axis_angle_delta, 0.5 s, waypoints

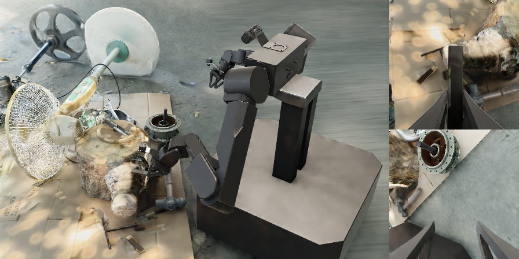R 568 -344 304, 27 48 -84, 1 -87 -49, 54. L 389 391 329, 57 22 -79, 47 -88 9, 19. Base. Camera -449 1348 1386, 46 -69 -56, -83 -56 0

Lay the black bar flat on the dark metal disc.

right position: 0.0 0.0 0.0; gripper: 5.5
left position: 0.0 0.0 0.0; rotation: -0.13 0.27 0.96 0.1; gripper: 0.0
base: -1.3 2.2 -2.0
